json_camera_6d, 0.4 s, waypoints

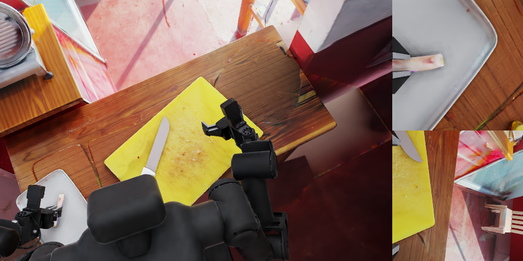R 63 -59 1223, -49 -45 75, 81 -55 20, 107. L -519 298 1320, 15 -5 99, 98 13 -15, 15. Camera 1370, 0 -33 -94
{"right": {"position": [0.063, -0.059, 1.223], "rotation": [-0.323, -0.705, -0.631, 0.812, -0.549, 0.198], "gripper": 0.107}, "left": {"position": [-0.519, 0.298, 1.320], "rotation": [0.125, -0.990, -0.070, 0.980, 0.134, -0.147], "gripper": 0.015}}

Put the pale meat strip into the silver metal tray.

{"right": {"position": [0.063, -0.059, 1.223], "rotation": [-0.323, -0.705, -0.631, 0.812, -0.549, 0.198], "gripper": 0.107}, "left": {"position": [-0.521, 0.300, 1.323], "rotation": [0.122, -0.990, -0.069, 0.980, 0.131, -0.148], "gripper": 0.036}}
